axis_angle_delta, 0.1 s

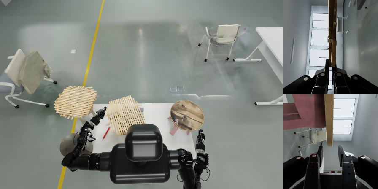R 251 -527 250, 97 -26 0, 0 0 100, 31. L 449 294 316, 85 -53 2, 1 -3 -100, 7. Camera -95 5 1431, 52 -3 -85, -2 -100 2

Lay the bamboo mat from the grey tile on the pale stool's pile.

right position: 0.0 0.0 0.0; gripper: 3.2
left position: -1.0 3.4 0.3; rotation: 0.01 0.14 0.99 7.0; gripper: 0.0
